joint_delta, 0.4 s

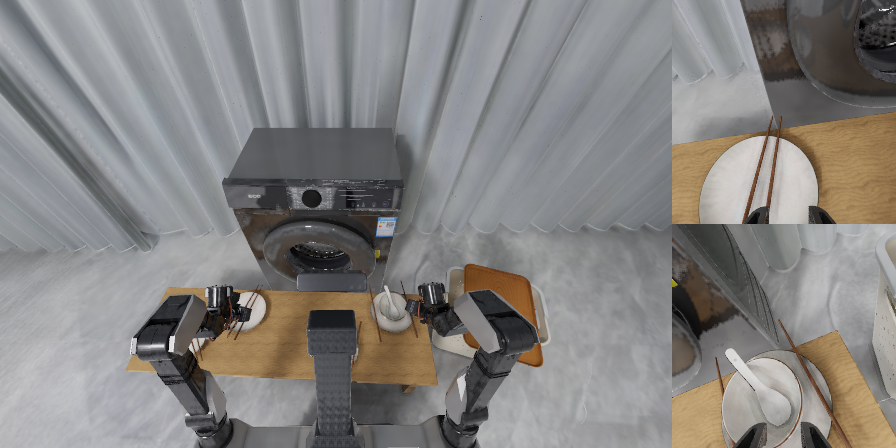R joints 12 82 -19 -29 -5 30, 295 -285 490, 54 8 -84, -30 -91 -28, 14. L joints 2 81 -19 -30 -4 13, 304 341 496, 57 -1 -82, -17 -98 -11, 17. Camera -90 -29 1393, 66 2 -75, 0 -100 -3

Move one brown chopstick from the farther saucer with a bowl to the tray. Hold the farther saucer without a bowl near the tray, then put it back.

R612619452526443585500 L534668478426475525499
